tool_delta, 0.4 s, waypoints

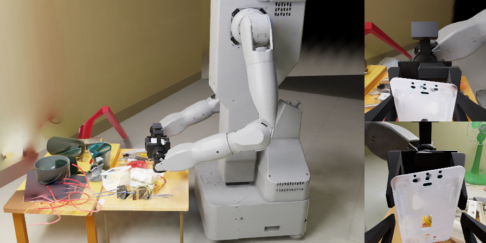R -119 782 1750, 10 0 -99, -99 0 -10, 75. L -117 751 1741, -10 -1 99, 99 1 10, 63. Base. Camera 908, 0 34 94, 100 0 0

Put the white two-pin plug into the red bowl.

R496503473500497501501 L500499480500494500460 B500500500
